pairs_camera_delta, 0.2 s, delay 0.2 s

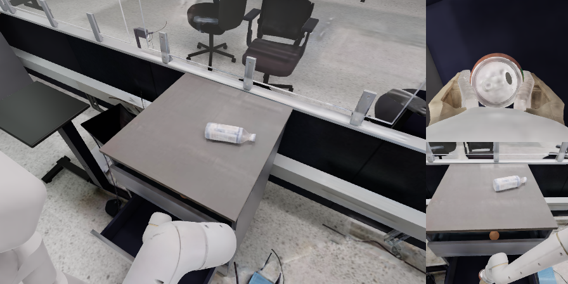R -262 427 1102, -23 39 89, 77 -49 41, 67. Camera 735, 0 -66 -75

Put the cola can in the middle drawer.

position x=-1 y=+19 z=+18 rotation rx=-0.4 ry=-0.2 rz=+0.5 grip=+25
